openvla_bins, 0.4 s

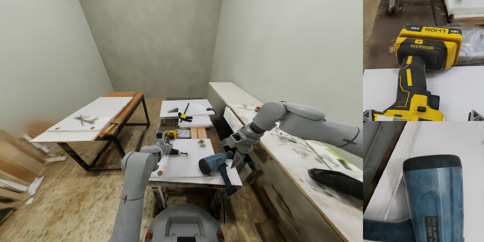R 250 200 581, -24 70 67, -34 -71 62, 119. L -113 170 718, 2 10 100, 100 2 -2, 86. Base. Camera 704, 0 -81 -59

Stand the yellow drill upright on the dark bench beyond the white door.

128 128 128 128 128 128 252 126 125 145 122 126 126 186 128 128 128
